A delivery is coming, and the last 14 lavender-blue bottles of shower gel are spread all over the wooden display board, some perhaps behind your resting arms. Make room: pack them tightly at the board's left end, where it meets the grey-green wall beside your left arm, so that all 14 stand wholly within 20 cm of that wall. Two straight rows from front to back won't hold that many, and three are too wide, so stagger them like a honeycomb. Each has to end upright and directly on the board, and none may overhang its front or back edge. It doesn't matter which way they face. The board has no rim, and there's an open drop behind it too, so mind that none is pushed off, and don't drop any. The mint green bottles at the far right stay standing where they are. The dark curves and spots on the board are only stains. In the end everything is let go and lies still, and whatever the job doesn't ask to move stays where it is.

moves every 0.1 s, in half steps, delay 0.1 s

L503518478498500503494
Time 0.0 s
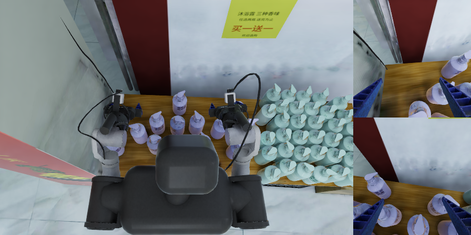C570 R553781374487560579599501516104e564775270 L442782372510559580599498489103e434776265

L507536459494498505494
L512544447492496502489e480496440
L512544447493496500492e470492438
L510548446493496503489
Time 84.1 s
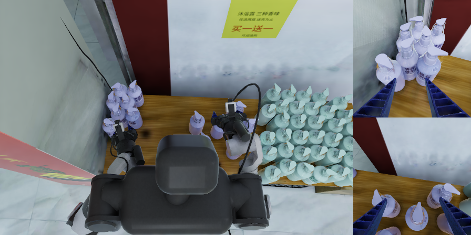C570 R555790366487560579599500516092e577772256 L435809352476553581596501528053e413767244

R506520480 L573498504498526499500
R506518480500500500495 L570498504498526499505
R506518480 L573498504498526499505
R504518481 L571496506498526499500e503504514
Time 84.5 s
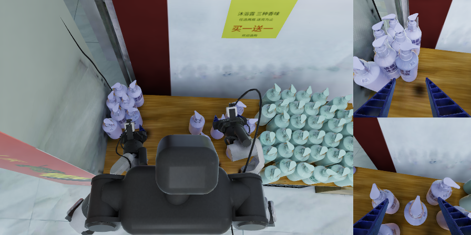C570 R557794362486560579599500517087e580770249 L450809352492555583600501509057e412768247

R505520479e511488474 L571498506498526499500e503506517
R506518480498498499495e514488473 L570498504499526497500
R506518480498498499495 L571500503498526499500
R505518482500500500494 L568500503497526501500
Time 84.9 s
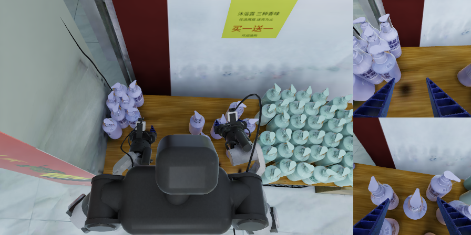C570 R557797358486561578598500518084e581768244 L463809353507557582600500492057e412768251

R506520480 L570498504498526499500
R506520480499500502495 L569498506500526500500
R506520480 L570500504499526502500
R509522480 L570500504499524502500
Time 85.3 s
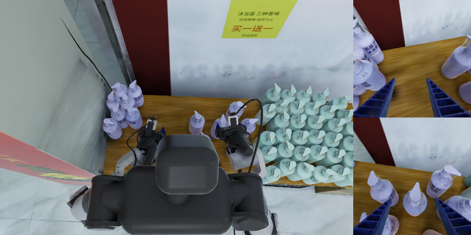C570 R558800355485560578598501518078e581766239 L478809353522558578596500473057e412769259

R509522480 L570500504497524501500e514506539
R508522478498500499494 L571500503497526501500
R505520479498498499494 L570498504500526500500
R506520480498498499494 L570498504500526500505
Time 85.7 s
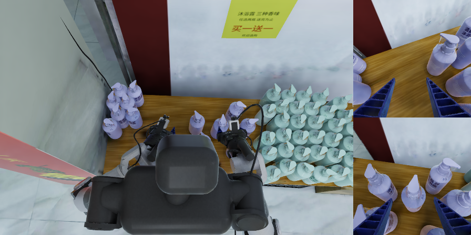C570 R560804351485561578598500518072e581764233 L494810354537560571588500453057e414770269

R506522480 L568498503499524502505
R502514487 L541498504500514500500
R504512488 L534500504500512500500
R504510488 L539502503499516502500
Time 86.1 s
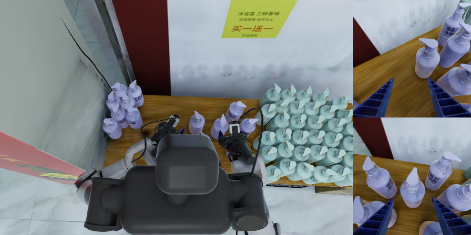C570 R561807348485561578598500519069e581762230 L504810354546561565582500442062e417769277

R505514486 L542496502500514500500
R501510491 L528498502500508500500
R502508494497500501495 L523500501500508500500
R501506496499500502495 L522500503500508500500
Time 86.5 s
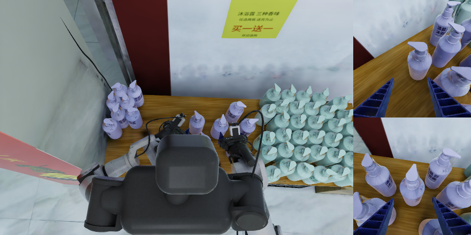C570 R562809346485561578598500519068e581761228 L510810354550561561577500436062e418769281

R502506494 L520498502500508500500
R503506495 L517498500500506500500
R502504497 L514498500500504500500
R501504496 L514500500500506500500
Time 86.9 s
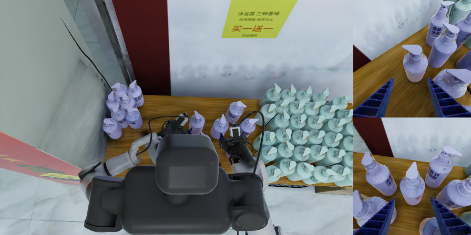C570 R562810346485561578598501519065e581761227 L513810354553562558574500433062e419768284

R501504496 L513500502
R501504496 L513498502500504500500
R501504498 L510498500
L504498501
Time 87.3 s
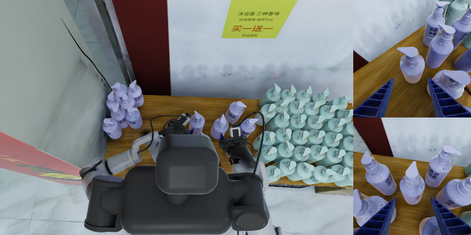C570 R562810345485561578598501518065e581760227 L516810355554562557572500431062e420768286

hold
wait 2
L517516514
L530530528
L532538534
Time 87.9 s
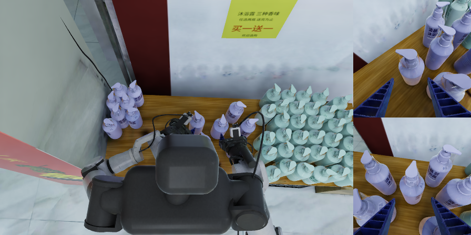C570 R562810345485561578598501519065e581760227 L518812356555562556572500430062e423768287

L531540536
L531540536
L533540537
L527534531
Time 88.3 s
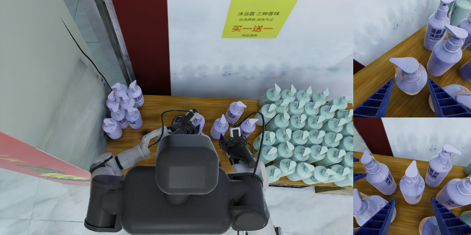C570 R562810345485561578598501519065e581760227 L527821365555562556572500430062e432769292

L519526525
L508514513500500500460
L502504504500500500460
L500500500500500500460
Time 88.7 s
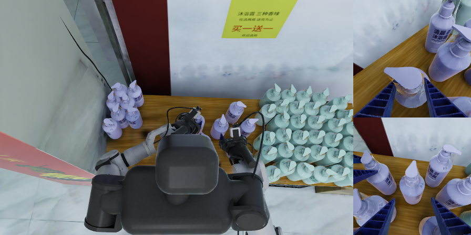C570 R562810345485561578598501519065e581760227 L529824368555562556572500430033e437768294

L500500500500500500468
L500500500500500500468
L500500500500500500468
L494486498
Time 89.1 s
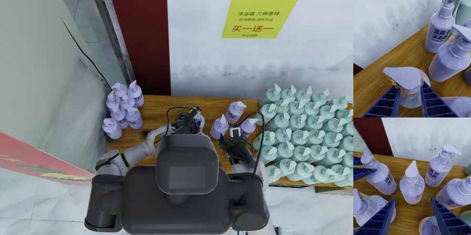C570 R562810345485561578598501519065e581760227 L529824368555562556572500430032e436768294

L487472494
L466468489501492498490
L454466485502484497490
L444476486502482497490e460508463
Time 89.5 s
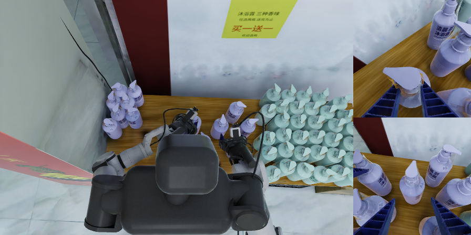C570 R562810345485561578598501519065e581760227 L521821365550564559576501435032e431769290

L443482485503482495490e460506463
L443486485504484498490
L443488485502484497490
L440484492502482497490
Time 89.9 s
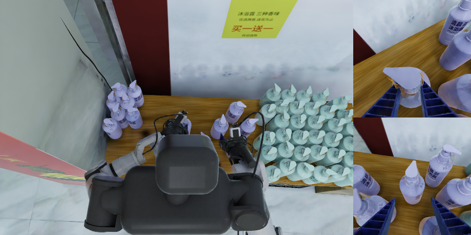C570 R562810345485561578598501519065e581760227 L509821361543563564583501444032e424771282

L437484493502482497490
L437484493502482497490
L436484495504482498490
L436486497504482498490e483502447
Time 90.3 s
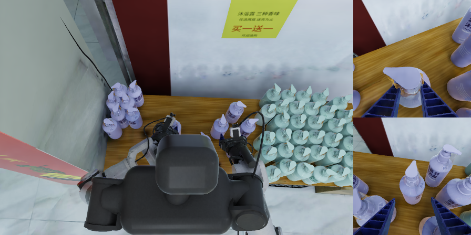C570 R562810345485561578598501519065e581760227 L495821358534564569590500456032e418771273

L436486497504482498490e485500448
L433486498504480498490
L432486499504482498490
L432486499504482498490
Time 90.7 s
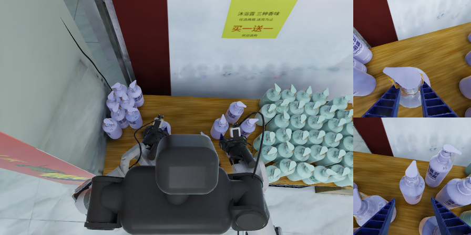C570 R562810345485561578598501519065e581760227 L480821356524563574595501468032e414770263

L433484502504482498490
L436484505504482498490
L433486505504482498490
L431486506504482498490
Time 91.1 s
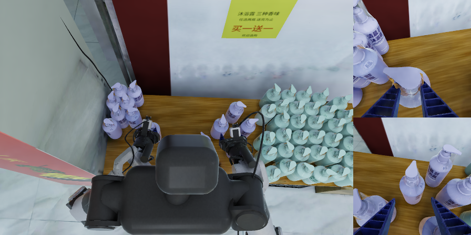C570 R562810345485561578598501519065e581760227 L466821355514563576598500481032e411768256

L431486506504482501490
L433484509504482501490e498494472
L434486511504482498490e498494474
L460488509504490498490
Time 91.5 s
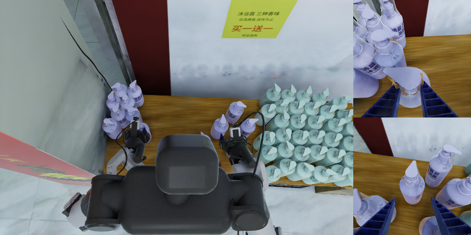C570 R562810345485561578598501519065e581760227 L451821355504563577600501495032e408766251

L469490510506492499490
L465492512504490498490
L458492512504490501490
L472492510504492501490
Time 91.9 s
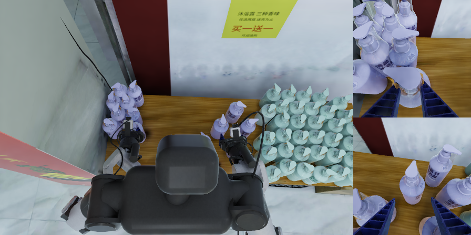C570 R562810345485561578598501519065e581760227 L443821355498563578600500502032e408766249

L479492510503494499490
L481492514
L479492512504496501490
L484490513504496501490
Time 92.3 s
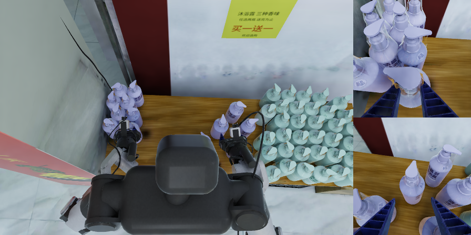C570 R562810345485561578598501519065e581760227 L438822356495563577600500507032e407765248

L489490512503496499490
L488490511
L486490513504496501490
L486490513504496501490
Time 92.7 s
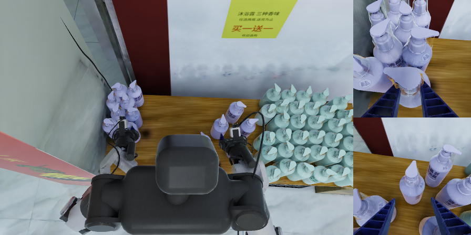C570 R562810345485561578598501519065e581760227 L436823356493563577600500509032e407765248

L492490512
L496490509
L499488509
L500488510
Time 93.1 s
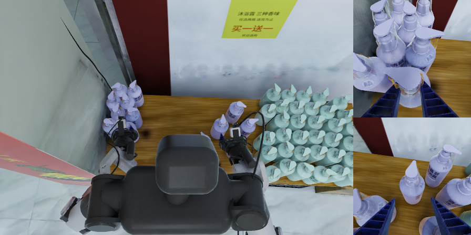C570 R562810345485561578598501519065e581760227 L435823356492563577599501510032e407765248

L500488510
L500488510
L500488507
L501492506
L501496503
hold
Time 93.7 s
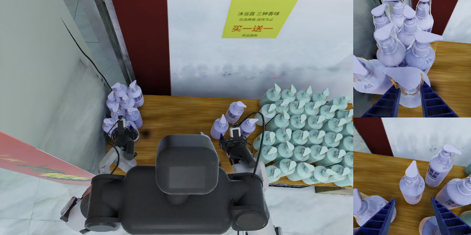C570 R562810345485561578598501519065e581760227 L435822357492562578600500510032e407765249

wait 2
L488502506
L480502511
L478504511
L487504505
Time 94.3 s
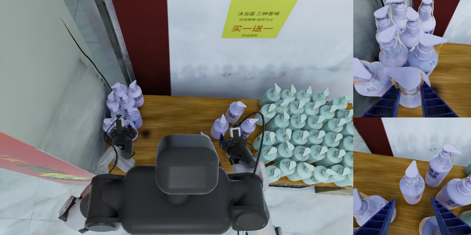C570 R562810345485561578598501519065e581760227 L432822359492562578600500510032e406764249

L491506503
L489506505
L488506504
L488506506
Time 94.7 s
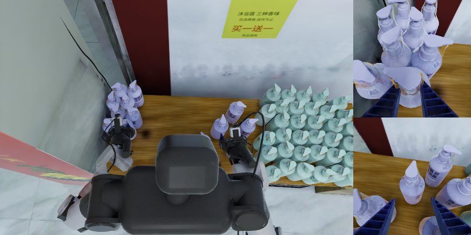C570 R562810345485561578598501519065e581760227 L430822360492562578600500510032e405764250

L493506503
L494506501
L496508502
L497506501
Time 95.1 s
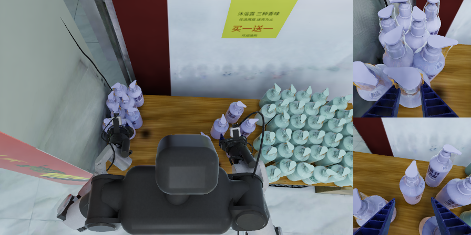C570 R562810345485561578598501519065e581760227 L429823361492562578600500510032e404764250

hold
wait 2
R495514518
R491530538
R489536548
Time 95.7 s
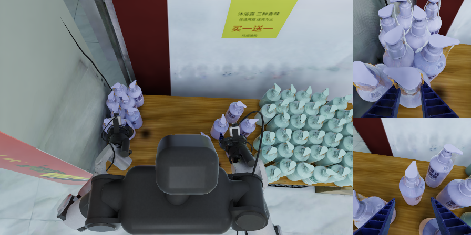C570 R562812347485561577598501519065e581762230 L429824361492562578600500510032e404764251

R489538551
R489538551
R488538550
R492532540
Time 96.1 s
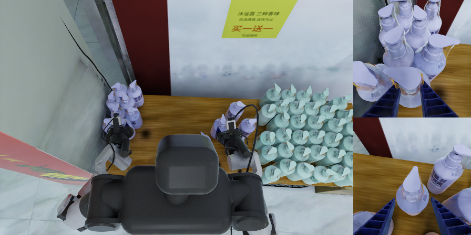C570 R560820358485561578598501519065e578768239 L429824361492562578600500510032e404764251

R493524532
R496512517499500497460 L500500500500500500522
R498504506501500498460e506500509 L500500500500500500522
R499500502500500500460e512496504 L498502499500500500518
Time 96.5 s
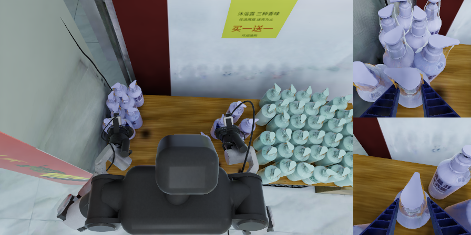C570 R558824363485561578598500518034e577770245 L429823362492561579600500510050e404764251

R500500500498500499467 L499508494
R500500500500500500468 L499508494
R500500500500500500468 L499506494
L501506496
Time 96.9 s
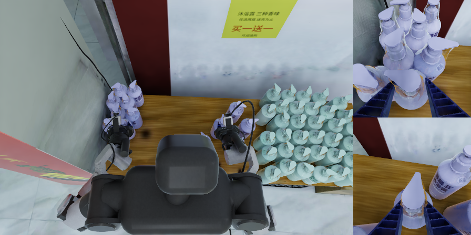C570 R558824363485561578598500519033e578770245 L429823361492561579600500510053e404764251

R497486501 L500500493
R493470503 L501496491
R469462513503494499490 L502490489
R446454526506490502490 L501488488
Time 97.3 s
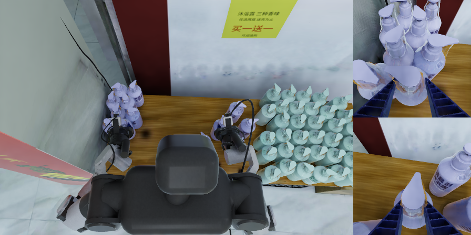C570 R557823362485564576598500519033e578770246 L429823360492562578600500510053e404763250

R427466525506488502490 L499486487
R425478521506488502490 L499486487
R425486514503488502490e493508527 L499484487
R426486512503488502490e497506529 L499484484
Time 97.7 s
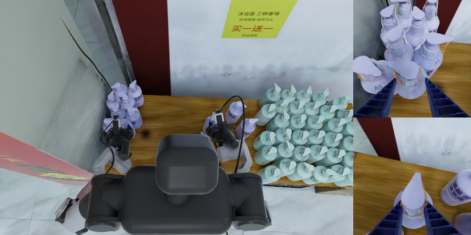C570 R544820364479563575597500526033e575772250 L430821357492562578600500510053e403762247

R426488512504488501490 L499484484
R424488511504488501490 L499484487
R422488507503488502490 L499480487
R425488507503488502490e496504531 L500478486
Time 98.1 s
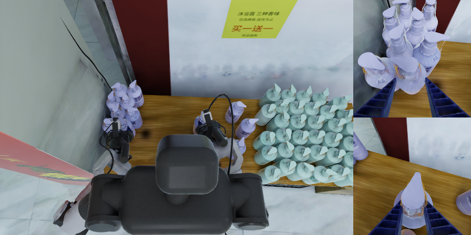C570 R530820365473563573594500534033e572773254 L430818353492562578600500510053e403761244

R426488505503488502490e502502536 L499476487
R426486505503488499490 L498474489
R424488504504488501490 L498472492500500500505
R422486504505488503490e491502535 L499472494500500500505
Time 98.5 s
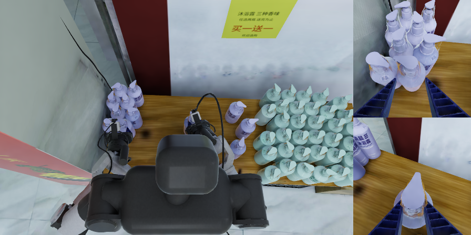C570 R514820364467563570591500542033e569775261 L430813350492562578599500510055e401759242

R424488504503488502490e497500539 L499472497502500501505
R424486504504486501490 L499474497
R424488501503488502490 L500478500
R425488499503488502490 L499478502
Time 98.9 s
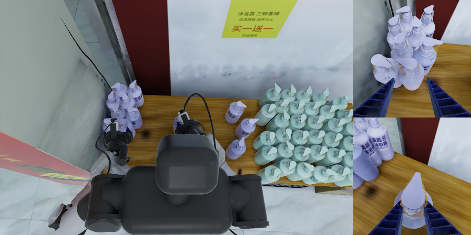C570 R501820364462563568587500548033e567775266 L430809349492562578599500510060e400758242

R452488503503492502490e504496537 L499486502
R459488503504494501490e512494542 L498488503
R458488505504492498490 L499488502
R448486501503492502490 L499488502
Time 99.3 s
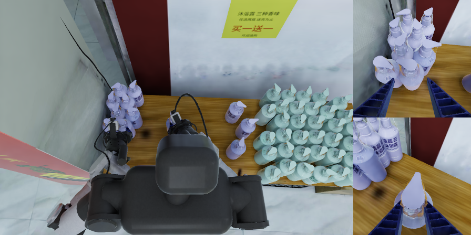C570 R492820363459563566585500553033e566775272 L430807349492562578599500510060e399757242

R466486503503494502490 L499490504
R473488503503494502490e508494530 L498492503
R472488505503496502490e512492535 L498492503
R472488505503496502490 L499494502
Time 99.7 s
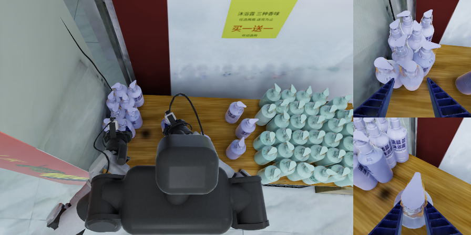C570 R486820362457563564583500556033e564774276 L430805349492562578599500510060e399757242

R477486506503496502490 L499494502
R481488504 L499494502
R479488502e506492523 L499494502
R481488504503496502490e510490528 L499496502
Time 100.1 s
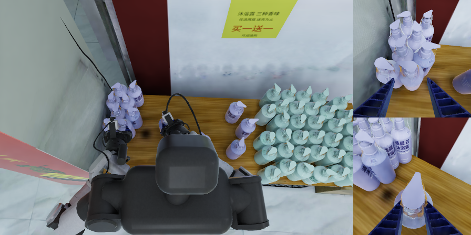C570 R483820362456563564582501557033e564774279 L430805349492562578599500510060e399757242

R481486506504494501490 L498496503
R484488506 L499496502
R487488505
R489488505e505496511
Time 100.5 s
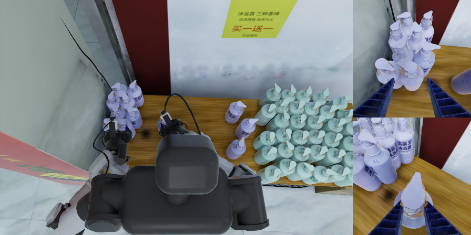C570 R481820362455563563582500558033e565773282 L430804350492562578599500510060e398757242

R489486505e505496511
R491486506
R491486503
R493488503
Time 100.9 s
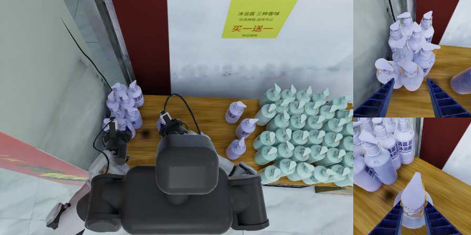C570 R481820362455563563581500558033e565772283 L430804350492562578599500510060e398757242

R496492502
R498496503
hold
hold
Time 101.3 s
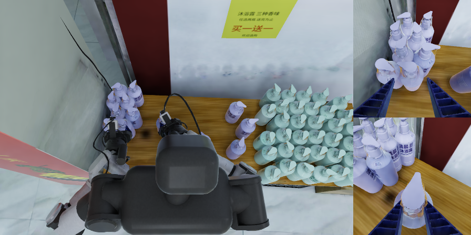C570 R480818363454562564581500558033e565772283 L430804350492562578599500510060e398757242

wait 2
R488508499
R477514499
R473516496
R487512498e497494518
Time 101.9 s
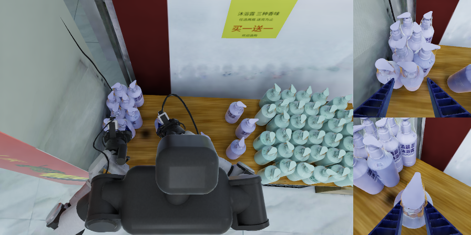C570 R476820363454562564581500559033e563772284 L430804350492562578599500510060e398757242

R491512499e502492521
R492512502
R488510499
R491510499
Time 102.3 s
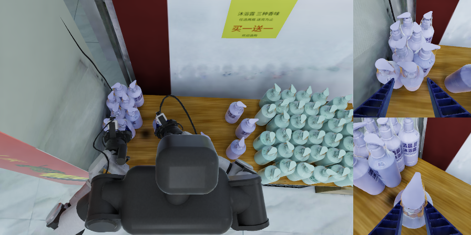C570 R475822363454562564581500558033e562772286 L430804350492562578599500510060e398757242

R491510499e500494517
R496508499e505492521
R497506501
R497508501
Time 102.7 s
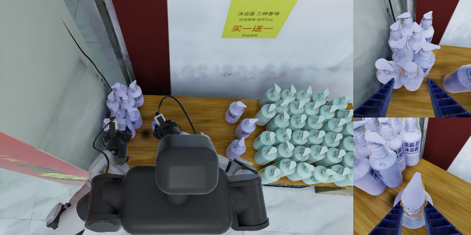C570 R473823363454562564581500559033e562771288 L430804350492562578599500510060e398757242

R498508499
hold
Re502496508
Re502496508
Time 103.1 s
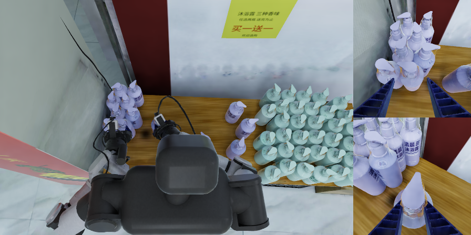C570 R473824362454562564581500559033e562771288 L430804350492562578599500510060e398757242

hold
hold
hold
R502502501500500500522
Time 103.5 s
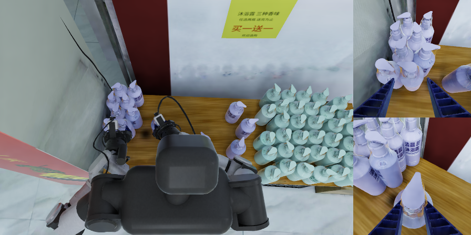C570 R473824362454561564581500559033e562771289 L430804350492562578599500510060e398757242

R502502501500500500522
R503502499498500499518
R505506496
R502504497
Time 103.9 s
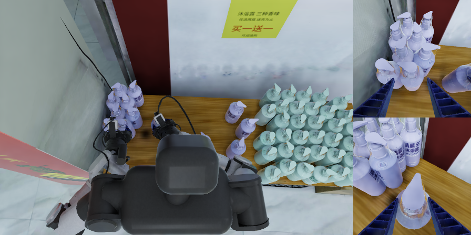C570 R473824363454561564581500559054e562770289 L430804350492562578599500510060e398757242

R501504498
hold
R514484480 L510502500500502500500
R527466460 L521502498500506500500
R527450458 L529506496499508497500
R522440464 L528504498499508497500
